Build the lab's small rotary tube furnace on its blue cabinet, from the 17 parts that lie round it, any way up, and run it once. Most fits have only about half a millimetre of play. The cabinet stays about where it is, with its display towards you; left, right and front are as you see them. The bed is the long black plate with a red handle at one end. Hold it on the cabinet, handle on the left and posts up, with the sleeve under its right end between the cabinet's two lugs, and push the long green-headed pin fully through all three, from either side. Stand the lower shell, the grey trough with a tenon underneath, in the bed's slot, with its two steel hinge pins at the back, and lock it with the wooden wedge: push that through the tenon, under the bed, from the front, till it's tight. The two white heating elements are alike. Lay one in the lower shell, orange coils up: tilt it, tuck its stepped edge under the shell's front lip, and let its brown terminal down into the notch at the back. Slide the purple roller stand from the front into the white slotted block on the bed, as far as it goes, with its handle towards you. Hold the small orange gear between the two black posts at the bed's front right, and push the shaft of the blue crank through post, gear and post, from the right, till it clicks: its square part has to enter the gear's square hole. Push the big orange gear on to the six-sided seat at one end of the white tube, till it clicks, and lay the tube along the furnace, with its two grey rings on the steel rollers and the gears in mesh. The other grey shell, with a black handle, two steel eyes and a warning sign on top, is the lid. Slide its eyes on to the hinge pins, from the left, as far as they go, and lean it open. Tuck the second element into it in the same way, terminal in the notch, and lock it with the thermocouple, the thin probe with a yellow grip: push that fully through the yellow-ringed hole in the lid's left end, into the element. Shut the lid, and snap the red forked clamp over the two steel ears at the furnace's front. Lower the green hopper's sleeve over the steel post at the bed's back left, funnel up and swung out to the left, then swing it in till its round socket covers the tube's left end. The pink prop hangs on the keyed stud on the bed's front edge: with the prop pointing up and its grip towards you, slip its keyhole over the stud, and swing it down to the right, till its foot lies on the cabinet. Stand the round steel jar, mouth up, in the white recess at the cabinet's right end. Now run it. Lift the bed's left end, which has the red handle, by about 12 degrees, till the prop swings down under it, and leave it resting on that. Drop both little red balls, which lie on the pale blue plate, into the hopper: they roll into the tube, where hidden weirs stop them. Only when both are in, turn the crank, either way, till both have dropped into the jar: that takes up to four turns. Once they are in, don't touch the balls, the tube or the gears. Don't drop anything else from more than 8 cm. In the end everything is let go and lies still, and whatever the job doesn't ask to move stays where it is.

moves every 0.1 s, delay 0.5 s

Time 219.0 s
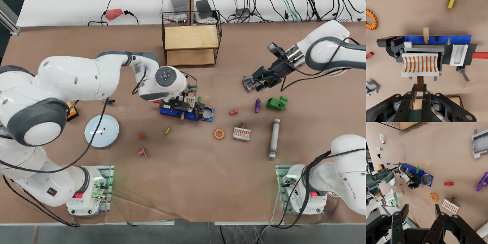C570 R575700360440577479579561501059e681604286 L503725375521591534403514522014e407603301

L486501501
L486501501
L486501501
L486501501
